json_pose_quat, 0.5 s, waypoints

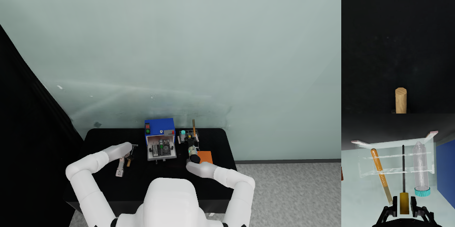R 663 -134 128, 96 7 -25, -5 99 9, 25. L 516 312 15, 21 -2 -98, 7 100 0, 18. Camera -103 12 1194, 69 0 -73, 3 -100 2
{"right": {"position": [0.663, -0.134, 0.128], "rotation": [0.608, 0.008, 0.792, 0.051], "gripper": 0.025}, "left": {"position": [0.516, 0.312, 0.015], "rotation": [0.108, 0.033, 0.994, -0.006], "gripper": 0.018}}

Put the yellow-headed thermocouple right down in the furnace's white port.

{"right": {"rotation": [0.607, 0.008, 0.793, 0.052], "gripper": 0.000}, "left": {"position": [0.515, 0.311, 0.025], "rotation": [0.107, 0.033, 0.994, -0.006], "gripper": 0.000}}
